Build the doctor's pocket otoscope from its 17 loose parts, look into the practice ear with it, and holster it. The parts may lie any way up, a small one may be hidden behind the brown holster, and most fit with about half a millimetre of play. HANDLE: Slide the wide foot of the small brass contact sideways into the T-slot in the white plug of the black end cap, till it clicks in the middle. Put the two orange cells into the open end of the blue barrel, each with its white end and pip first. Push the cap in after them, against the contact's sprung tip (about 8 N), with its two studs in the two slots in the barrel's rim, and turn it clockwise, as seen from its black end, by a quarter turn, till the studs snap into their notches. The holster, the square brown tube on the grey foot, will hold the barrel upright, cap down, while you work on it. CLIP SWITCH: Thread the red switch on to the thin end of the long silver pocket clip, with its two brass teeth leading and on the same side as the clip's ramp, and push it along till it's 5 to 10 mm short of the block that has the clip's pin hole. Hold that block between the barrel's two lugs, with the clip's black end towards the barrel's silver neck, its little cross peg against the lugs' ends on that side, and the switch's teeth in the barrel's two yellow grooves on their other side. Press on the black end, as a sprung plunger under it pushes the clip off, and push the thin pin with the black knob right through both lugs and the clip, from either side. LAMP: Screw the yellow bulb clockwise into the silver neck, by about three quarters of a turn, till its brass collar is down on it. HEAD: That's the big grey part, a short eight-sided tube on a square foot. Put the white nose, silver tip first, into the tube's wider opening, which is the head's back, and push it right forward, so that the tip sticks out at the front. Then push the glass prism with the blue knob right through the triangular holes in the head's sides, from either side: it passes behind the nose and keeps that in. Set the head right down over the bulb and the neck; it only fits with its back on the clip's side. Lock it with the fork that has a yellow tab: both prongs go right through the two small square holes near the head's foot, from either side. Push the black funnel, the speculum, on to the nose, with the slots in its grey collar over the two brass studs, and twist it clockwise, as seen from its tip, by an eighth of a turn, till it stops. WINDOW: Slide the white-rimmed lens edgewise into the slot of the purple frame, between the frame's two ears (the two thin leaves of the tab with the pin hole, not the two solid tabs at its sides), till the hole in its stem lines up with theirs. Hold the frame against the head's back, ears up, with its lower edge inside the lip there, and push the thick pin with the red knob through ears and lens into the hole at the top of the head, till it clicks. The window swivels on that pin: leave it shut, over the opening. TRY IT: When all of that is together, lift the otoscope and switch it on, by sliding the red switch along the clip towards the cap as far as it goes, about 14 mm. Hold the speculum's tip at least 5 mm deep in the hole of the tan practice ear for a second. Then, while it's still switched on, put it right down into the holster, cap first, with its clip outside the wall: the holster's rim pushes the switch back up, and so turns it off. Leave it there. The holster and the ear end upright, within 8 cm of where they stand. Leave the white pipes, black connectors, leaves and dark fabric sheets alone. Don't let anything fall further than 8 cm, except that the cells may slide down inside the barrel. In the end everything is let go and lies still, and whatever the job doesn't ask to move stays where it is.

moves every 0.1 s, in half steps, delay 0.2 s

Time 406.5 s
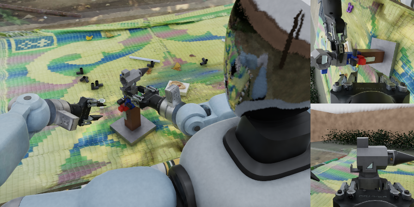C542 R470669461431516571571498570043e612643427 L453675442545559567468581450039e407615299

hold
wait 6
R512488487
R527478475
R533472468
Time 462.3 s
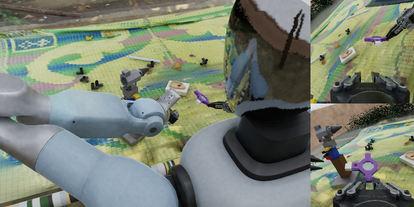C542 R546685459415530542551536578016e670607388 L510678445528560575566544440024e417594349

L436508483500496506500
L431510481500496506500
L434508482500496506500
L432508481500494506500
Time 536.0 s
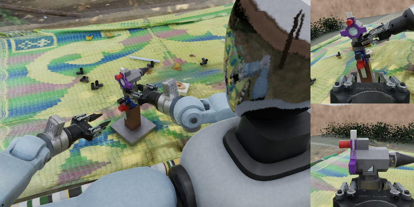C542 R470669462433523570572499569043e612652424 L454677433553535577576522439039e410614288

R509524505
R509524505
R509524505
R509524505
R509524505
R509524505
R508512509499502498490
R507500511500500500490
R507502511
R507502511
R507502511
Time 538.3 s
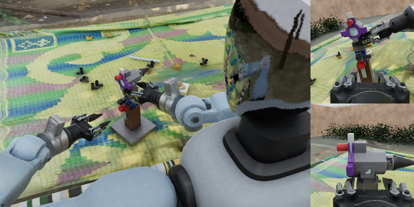C542 R470667462432522570572500570063e614651423 L454677432553535577576522439039e410614288

R506514502
R506514502
R508514502
R508514502
R506514502
R508514502
R508514502
R508514502
R508514502
R508514502
R504512501
R502508501
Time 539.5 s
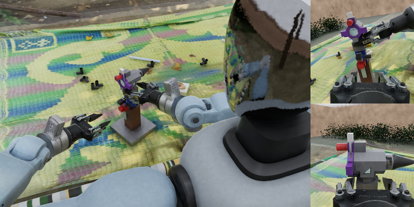C542 R471667462432522570572500569063e614651423 L454677433553535577576522439039e410614288

R502506501
R502504501
R502504501
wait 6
R511496485
R521492467
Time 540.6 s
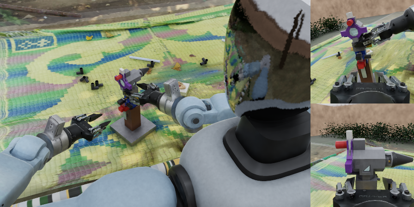C542 R471669462433523570572500569063e614652423 L454677432553535577576522439039e410614288

R532486449
R542480444
R540480452
R544482459e546506479
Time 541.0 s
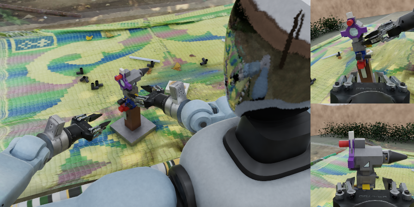C542 R477667457434523571573499568063e618652422 L454677432553535577576522439039e410614288

R551486472e554504475
R546488479
R535486481
R517490486
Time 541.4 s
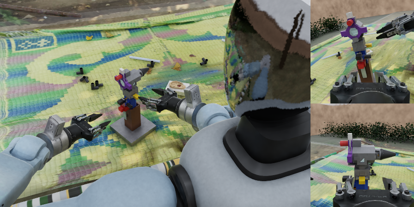C542 R486665451434524571573499568063e627652418 L454677432553535577576522439039e410614288

R514490490
R517490491
R517492491
R512492489
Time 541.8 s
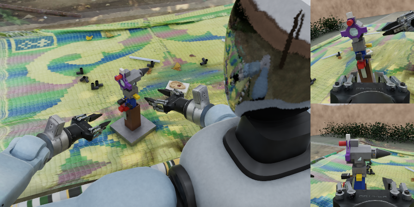C542 R492664448433524571573499569063e633650416 L454677432553535577576522439039e410614288

R511492491
R511492493
R511494493
R511494493
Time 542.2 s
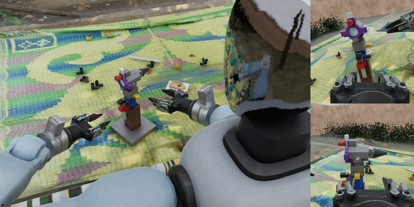C542 R495663447433524571573499569063e636649414 L454677432553535577576522439039e410614288

R506494494
R499496496
R497496497
R496496499
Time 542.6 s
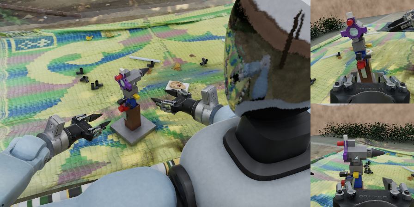C542 R498663446433523571573499569063e638648413 L454677432553535577576522439039e410614288

R496496499
R497496497
R499496498
R498496499
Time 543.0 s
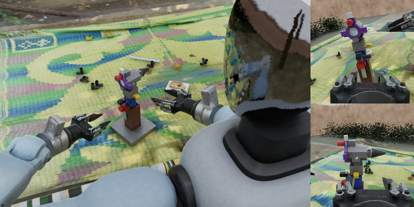C542 R497663446433523571573500569063e638648413 L454677432553535577576522439039e410614288

R498496499
R498496499
R498496499
R498496499
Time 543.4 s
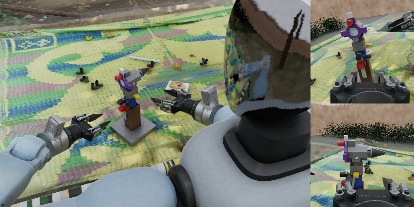C542 R497663446433523571573499569063e638648413 L454677432553535577576522439039e410614288

hold
hold
hold
hold
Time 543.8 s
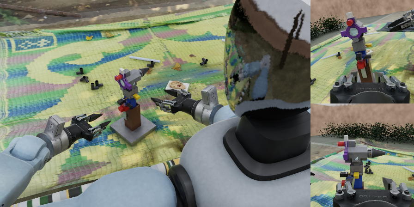C542 R497662446433523571573500569063e638648413 L454677432553535577576522439039e410614288

done
